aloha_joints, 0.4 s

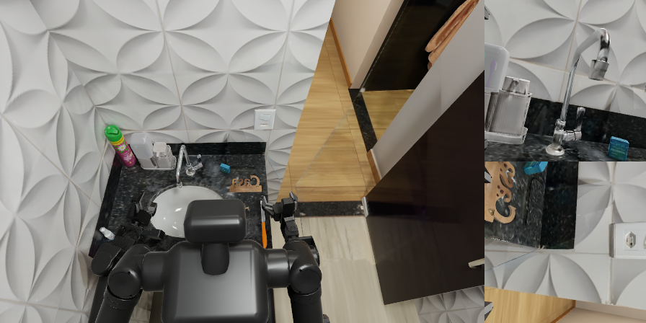R joints 44 -8 -6 -147 -8 27 6, 358 -228 106, 95 15 -28, 16 -99 2, 107. L joints 49 23 23 -129 -49 -21 7, 344 291 147, 95 -30 6, 0 -21 -98, 107. Camera -154 -47 1223, 51 -3 -86, -3 -100 2
[0.848, 0.400, 0.393, -2.243, -0.856, -0.365, 0.123, 1.00, 0.769, -0.146, -0.097, -2.567, -0.139, 0.474, 0.102, 1.00]

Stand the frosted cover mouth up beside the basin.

[0.875, 0.374, 0.382, -2.341, -1.724, -0.148, 0.297, 1.00, 0.769, -0.146, -0.097, -2.567, -0.139, 0.474, 0.102, 1.00]
